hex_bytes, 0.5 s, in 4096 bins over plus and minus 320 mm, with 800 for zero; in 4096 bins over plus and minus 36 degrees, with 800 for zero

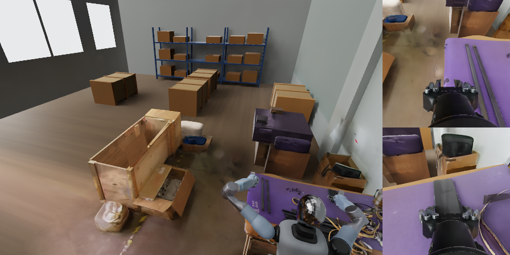R 1453 1556 1352, 44 67 60, 81 0 -59, 88. L 603 1451 1428, 18 82 54, 95 -1 -30, 42. Camera 1565, 0 47 88, 100 0 0

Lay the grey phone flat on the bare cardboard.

7C77F47C179480C8508D5800800800800800800977
